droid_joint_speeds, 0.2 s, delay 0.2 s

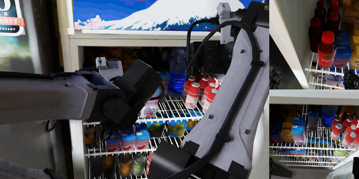R joints -43 39 65 -69 -36 -29, 188 -198 294, 83 2 -55, 2 -100 -1, 94. L joints -59 55 35 -30 -59 -43, 240 44 176, 90 16 -40, 14 -99 -7, 76. Camera -259 78 529, 81 -20 -55, -18 -98 8

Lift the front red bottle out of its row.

[0.00, 0.00, 0.00, 0.00, 0.00, 0.00, 0.00, 0.10, 0.56, -0.18, 0.95, -0.09, 0.22, 0.26]
